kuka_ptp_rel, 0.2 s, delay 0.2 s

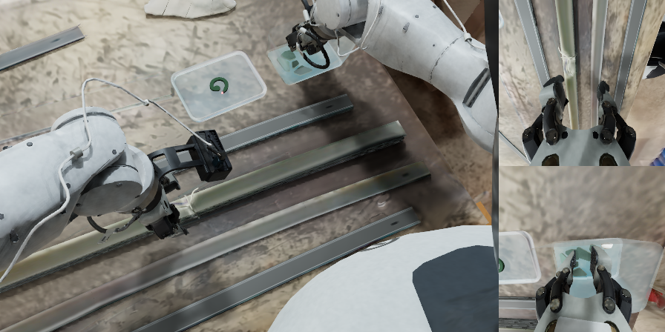R joints -18 -69 21 -37 -22 12 52, 640 -261 24, 41 2 -91, 6 -100 0, 27. L joints -4 -41 17 -111 20 -24 -48, 346 115 115, 1 -34 -94, -100 -3 0, 57. Camera 70 195 859, 37 -27 -89, -39 -91 11

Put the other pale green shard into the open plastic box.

R: GRIP(39.3)
L: GRIP(58.3)
